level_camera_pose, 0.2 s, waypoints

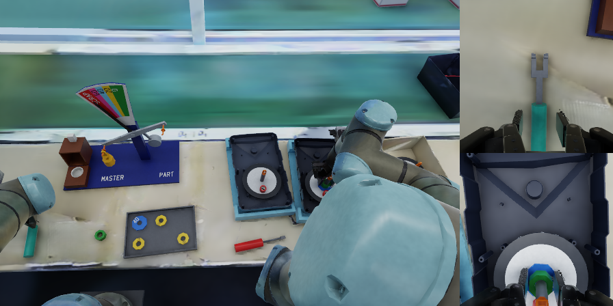R 322 738 366, 0 100 0, 100 0 -10, 33. L -531 746 222, 0 100 0, 98 0 22, 43. Camera 799, 3 85 53, 100 -4 0
R580685341500600500600500490033 L367687305500600500598500522043

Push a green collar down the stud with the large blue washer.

R580684341500600500599500489042 L367687305500600500598500522042
